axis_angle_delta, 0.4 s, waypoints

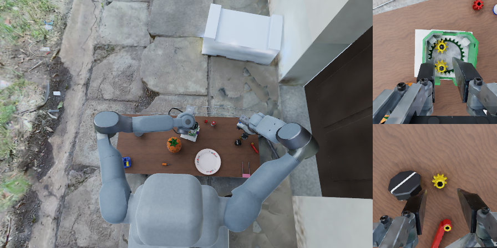R 430 -406 205, 0 0 -100, 80 -60 0, 38. L 457 -42 320, 25 -7 -97, -23 -97 1, 21. Camera 70 -38 1529, 31 1 -95, 3 -100 0

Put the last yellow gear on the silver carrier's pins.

right position: -0.1 0.0 -3.3; rotation: 0.96 -0.27 -0.13 0.1; gripper: 3.8
left position: 0.0 0.0 0.0; rotation: -0.52 -0.80 0.31 0.1; gripper: 2.1
